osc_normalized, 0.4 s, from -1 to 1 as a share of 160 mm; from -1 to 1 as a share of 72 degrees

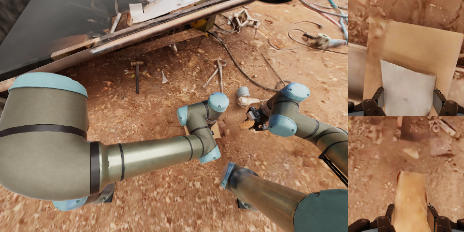R 360 -440 93, 0 0 -100, 96 26 0, 48. L 330 -165 71, 0 0 -100, 93 37 0, 69. Camera 89 -14 759, 43 3 -90, 3 -100 -2

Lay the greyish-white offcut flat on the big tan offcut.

[0.000, 0.000, 0.000, 0.000, 0.000, 0.000, 0.83, 0.000, -0.004, -0.040, 0.000, 0.000, 0.000, 0.34]
